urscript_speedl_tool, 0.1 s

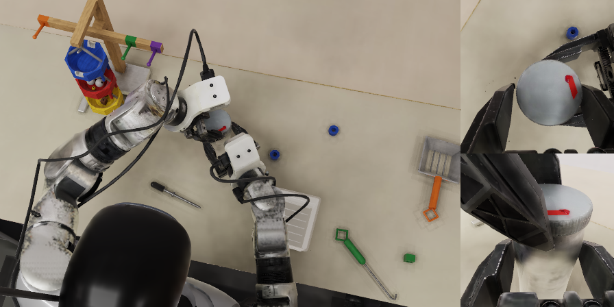R -22 922 384, -49 17 85, 87 0 50, 50. L -24 883 388, 56 81 17, 27 2 -96, 50. Camera 992, 0 94 35, 100 0 0

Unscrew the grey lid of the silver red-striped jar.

speedl(in_tool([-0.004, -0.011, 0.002, 0.00, 0.00, 0.00]), a=5) # right
rq_move(226) # right
speedl(in_tool([0.015, -0.002, -0.022, 0.00, 0.00, 0.00]), a=5) # left
rq_move(230) # left
